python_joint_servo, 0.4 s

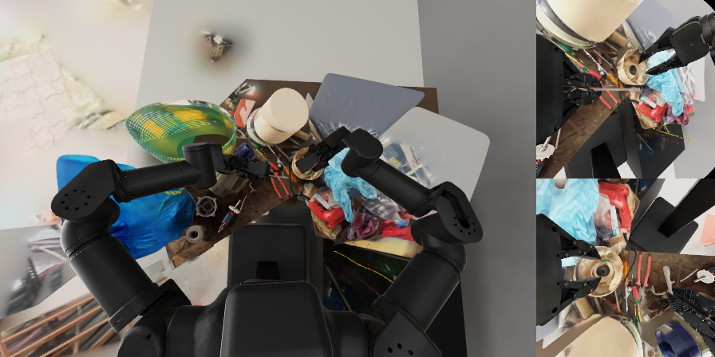R joints -80 -48 92 -96 2 11 77, 465 -160 151, -7 9 -99, 79 61 0, 44. L joints 84 136 65 -112 51 26 -28, 398 19 160, -1 -57 -82, -99 14 -8, 8. Camera 263 11 967, 15 1 -99, 5 -100 0
right.servo_j([-1.389, -0.831, 1.600, -1.684, 0.033, 0.199, 1.341])
right.gripper.move(0.044)
left.servo_j([1.461, 2.370, 1.129, -1.958, 0.890, 0.454, -0.491])
left.gripper.move(0.008)

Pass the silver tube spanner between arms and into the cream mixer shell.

left.servo_j([1.472, 2.361, 1.146, -1.945, 0.977, 0.473, -0.501])
left.gripper.move(0.000)
